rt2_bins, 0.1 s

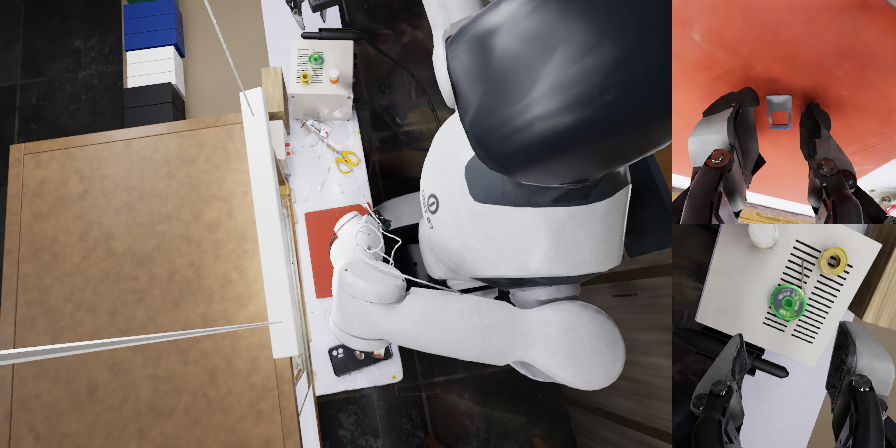R 259 -588 298, -9 38 -92, 97 23 0, 57. L 241 -18 15, 0 0 -100, -50 87 0, 25. Camera 318 149 1094, -4 -24 -97, -99 16 0

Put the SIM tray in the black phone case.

0 128 128 128 128 128 128 135 128 128 128 128 128 128 255
